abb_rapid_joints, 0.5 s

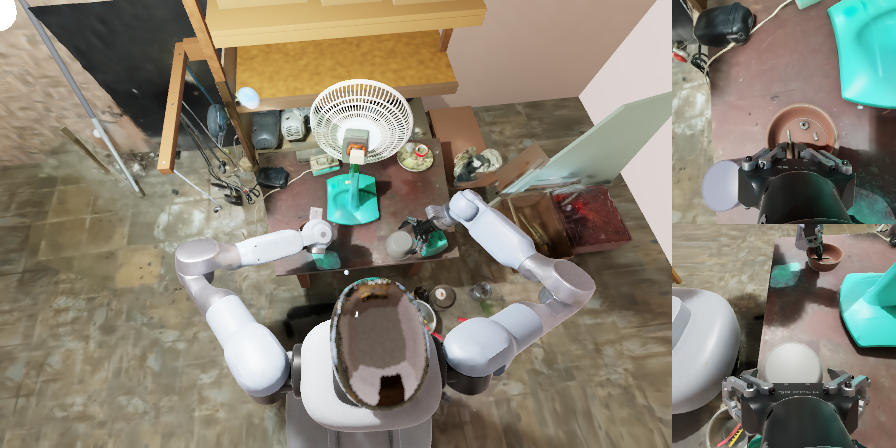R joints -1 30 -46 86 24 -6 -65, 443 -198 51, -5 57 -82, 100 9 0, 103. L joints -14 -53 72 -101 -129 21 -75, 505 161 16, 38 20 -90, -9 -97 -25, 14. Camera -34 52 1243, 43 -1 -90, -5 -100 -2
T_ROB_R: MoveAbsJ [-1.4,29.7,-45.7,85.7,24.2,-6.3,-64.8], vmax, fine, tool0;
T_ROB_R: g_MoveTo 102.9;
T_ROB_L: MoveAbsJ [-14.4,-52.9,71.9,-100.6,-129.2,20.6,-74.5], vmax, fine, tool0;
T_ROB_L: g_MoveTo 13.9;

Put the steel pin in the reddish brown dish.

T_ROB_R: g_MoveTo 103.4;
T_ROB_L: MoveAbsJ [-14.5,-53.0,71.7,-100.6,-129.1,20.8,-74.4], vmax, fine, tool0;
T_ROB_L: g_MoveTo 14.8;
